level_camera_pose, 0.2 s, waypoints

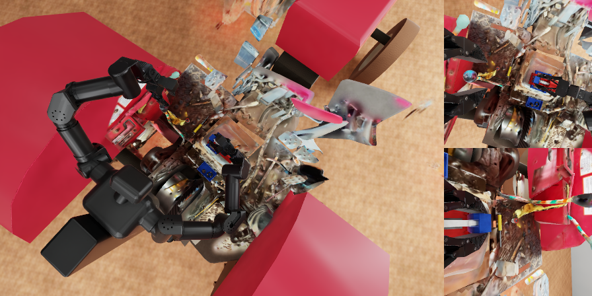R -52 1397 273, -53 67 51, 69 -1 73, 38. L -256 1097 411, 21 97 -13, -42 -3 -91, 52. Camera 1586, 0 99 15, 100 0 0
R487849318447567551569499573038 L436774353521597487458497409052

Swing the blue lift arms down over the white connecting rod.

R487849318447567552569499572054 L436774353522597486458497409053
